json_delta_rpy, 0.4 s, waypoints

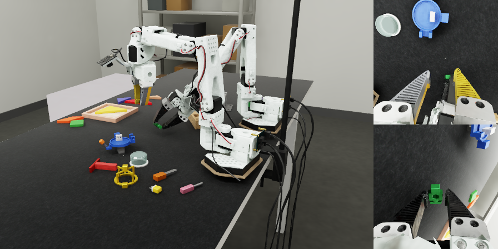R 211 26 41, 58 39 -71, 52 50 70, 17. L 221 82 111, 3 0 -100, 81 -59 2, 24. Camera -224 738 340, 42 -84 -35, -89 -45 0

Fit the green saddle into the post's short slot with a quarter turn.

{"right": {"position": {"x": 3.3, "y": -4.7, "z": -2.6}, "rotation": {"roll": 29.3, "pitch": 12.9, "yaw": -21.8}, "grip": 0.00}, "left": {"position": {"x": -0.1, "y": 0.0, "z": 0.0}, "rotation": {"roll": 0.0, "pitch": -0.1, "yaw": -0.1}, "grip": 0.21}}
